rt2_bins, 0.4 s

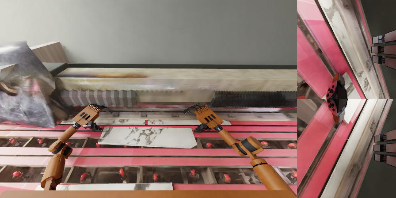R 587 -378 31, 4 5 -100, -91 42 -2, 114, tips -124 -30 148, -225 -161 109, -203 -194 106, -176 -220 93. L 598 379 31, 2 -7 -100, 96 29 0, 115, tips -126 40 143, -208 171 110, -182 201 110, -153 225 98. Base. Camera 84 1 716, 77 -1 -63, 0 -100 1

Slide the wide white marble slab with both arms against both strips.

0 130 130 129 130 128 131 0 128 126 127 128 128 128 128 128 128 128 128 128 128 125 130 127 128 126 15 124 127 128 128 128 128 128 128 128 128 128 128 128 128 127
